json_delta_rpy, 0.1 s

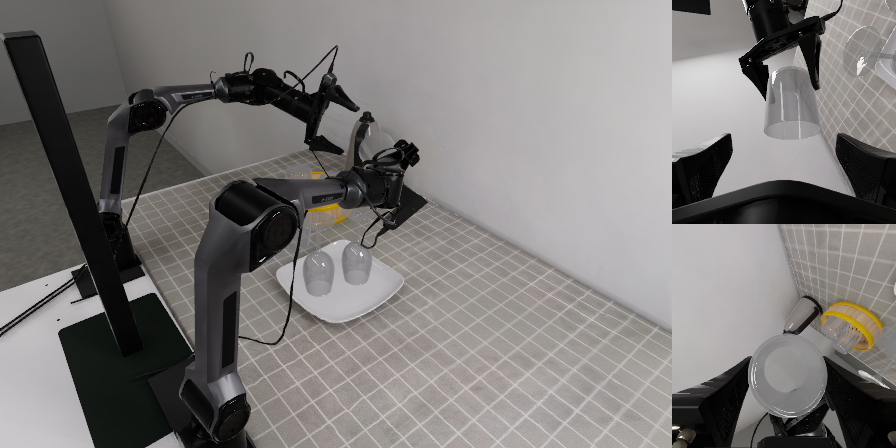R 496 -105 280, 68 67 -29, -63 35 -69, 76. L 475 18 327, 41 -86 -30, -19 24 -95, 100. Camera -98 -715 684, 50 67 -54, 80 -60 1

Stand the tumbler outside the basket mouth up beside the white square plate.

{"right": {"rotation": {"roll": -0.1, "pitch": 0.1, "yaw": -0.2}, "grip": 0.70}}
